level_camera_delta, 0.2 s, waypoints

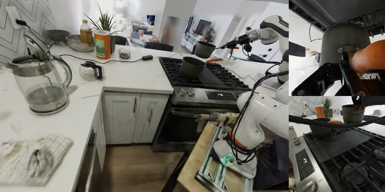R 741 200 1075, -72 63 30, -40 -1 -92, 29. Camera 467, 10 62 78, 99 -15 0

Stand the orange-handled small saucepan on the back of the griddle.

R511540512502508497471
